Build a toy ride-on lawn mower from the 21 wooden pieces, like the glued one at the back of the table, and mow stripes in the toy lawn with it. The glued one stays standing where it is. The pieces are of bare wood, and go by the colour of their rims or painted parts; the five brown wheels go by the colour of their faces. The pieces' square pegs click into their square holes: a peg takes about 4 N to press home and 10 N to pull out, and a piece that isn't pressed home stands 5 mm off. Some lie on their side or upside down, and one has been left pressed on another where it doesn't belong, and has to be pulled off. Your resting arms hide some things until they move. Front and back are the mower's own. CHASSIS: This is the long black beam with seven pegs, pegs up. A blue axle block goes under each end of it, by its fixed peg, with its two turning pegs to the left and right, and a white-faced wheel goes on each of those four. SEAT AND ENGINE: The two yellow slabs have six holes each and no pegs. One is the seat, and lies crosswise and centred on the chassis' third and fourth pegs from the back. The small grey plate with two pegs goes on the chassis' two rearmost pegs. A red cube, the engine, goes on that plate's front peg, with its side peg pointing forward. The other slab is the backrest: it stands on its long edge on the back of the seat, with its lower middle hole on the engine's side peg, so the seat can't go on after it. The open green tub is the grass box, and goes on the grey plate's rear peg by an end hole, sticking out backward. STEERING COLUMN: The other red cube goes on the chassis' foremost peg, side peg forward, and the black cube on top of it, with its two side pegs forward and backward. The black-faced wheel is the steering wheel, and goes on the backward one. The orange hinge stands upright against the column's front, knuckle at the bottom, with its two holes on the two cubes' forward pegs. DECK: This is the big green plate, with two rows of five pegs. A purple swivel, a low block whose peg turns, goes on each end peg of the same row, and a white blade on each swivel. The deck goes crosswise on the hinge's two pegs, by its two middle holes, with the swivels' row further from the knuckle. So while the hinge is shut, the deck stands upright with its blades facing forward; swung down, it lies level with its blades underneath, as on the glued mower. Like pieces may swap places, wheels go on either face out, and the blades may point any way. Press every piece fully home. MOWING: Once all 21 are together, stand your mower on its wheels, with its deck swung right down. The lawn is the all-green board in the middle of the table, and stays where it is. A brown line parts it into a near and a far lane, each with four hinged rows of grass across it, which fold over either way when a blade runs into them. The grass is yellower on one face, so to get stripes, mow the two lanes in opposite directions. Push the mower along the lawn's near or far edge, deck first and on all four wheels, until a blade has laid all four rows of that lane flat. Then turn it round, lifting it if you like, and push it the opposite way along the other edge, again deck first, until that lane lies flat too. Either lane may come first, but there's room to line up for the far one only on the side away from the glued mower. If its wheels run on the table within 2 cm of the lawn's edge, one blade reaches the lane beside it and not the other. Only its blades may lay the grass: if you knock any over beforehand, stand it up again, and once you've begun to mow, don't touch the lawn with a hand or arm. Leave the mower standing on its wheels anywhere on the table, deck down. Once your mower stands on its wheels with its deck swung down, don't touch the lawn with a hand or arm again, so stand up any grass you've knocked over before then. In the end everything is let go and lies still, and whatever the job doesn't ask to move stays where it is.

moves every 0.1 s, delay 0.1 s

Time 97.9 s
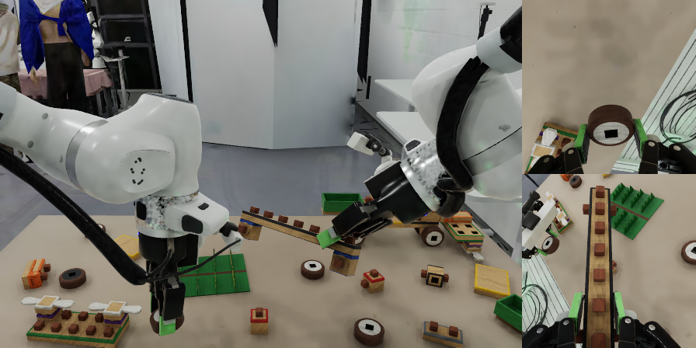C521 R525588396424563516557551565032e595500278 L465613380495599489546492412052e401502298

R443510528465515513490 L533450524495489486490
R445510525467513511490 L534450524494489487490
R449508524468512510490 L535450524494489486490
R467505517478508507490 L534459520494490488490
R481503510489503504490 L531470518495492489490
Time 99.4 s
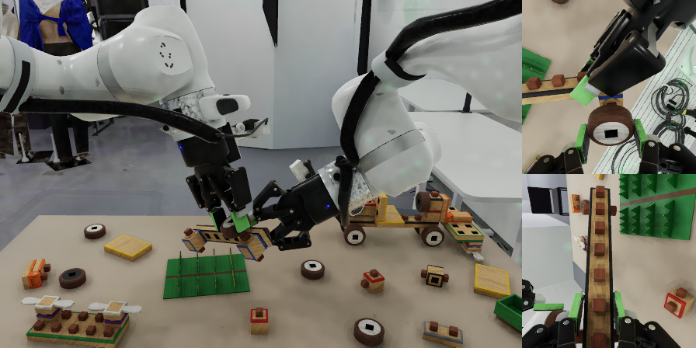C521 R495593409413550501550587501032e587504312 L491584397532593482562465430052e408505308

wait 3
L502502500
L504504500
L504504500
L503503501
L502502501
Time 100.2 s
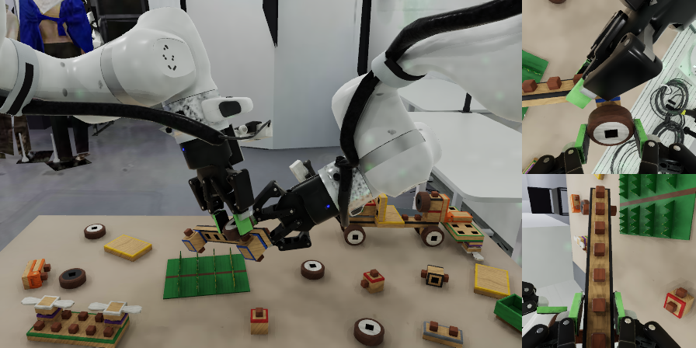C521 R495593409413550501550587500032e587504312 L492585397531593481562465430052e408505308

L502504501
L503505501
L504506501
L504505501
L504506501
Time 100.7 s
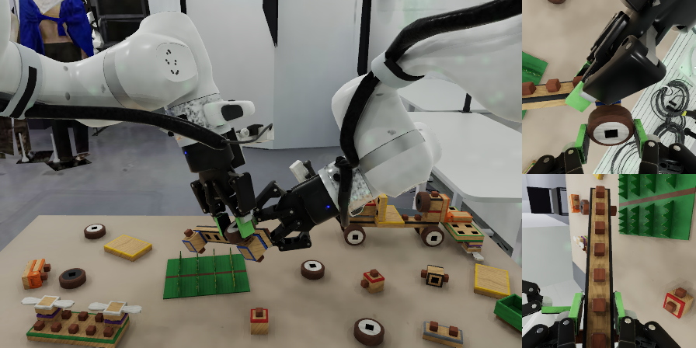C521 R495593409413550500550587501032e586504312 L493587397532593481562465430052e409505308

L504506500
L504506500
L504507500
L505508500
R500498500 L505508500
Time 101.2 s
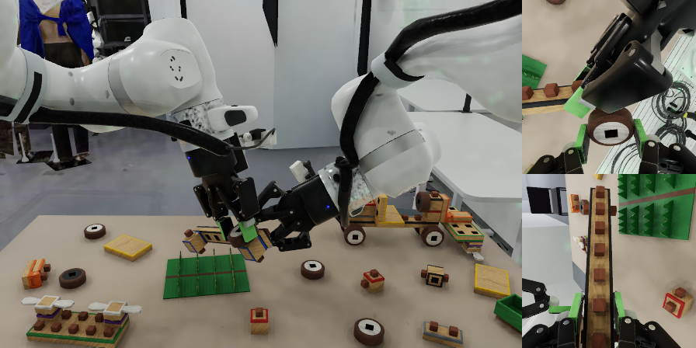C521 R495594409413550500550587501032e586504312 L494589397532593481562465430052e409505309

R499498500 L505507500
R499497500 L505509500
R498497499 L505508500
R498497500 L504508500
R497496500 L504507500
